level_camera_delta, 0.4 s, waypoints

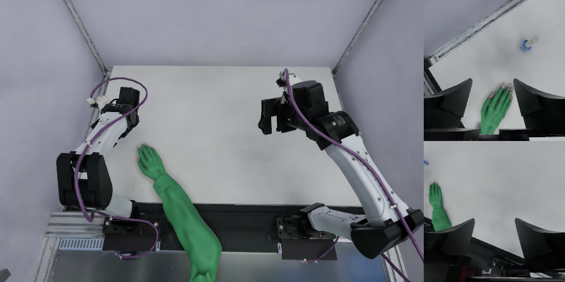R 188 657 446, -32 65 69, 94 13 31, 88. L -366 804 495, -65 68 32, 52 9 85, 88. Camera 933, -1 87 49, 100 1 0

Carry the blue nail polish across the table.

L497513567515476518499
